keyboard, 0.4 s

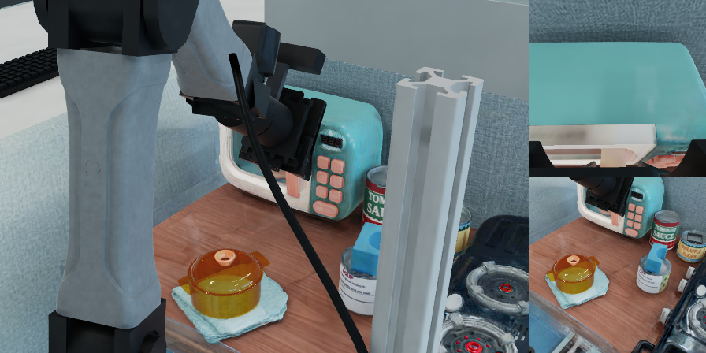R 36 432 800, 44 58 69, 85 0 -53, 46. Camera 511, 0 48 88, 100 0 0

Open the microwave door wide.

> x10
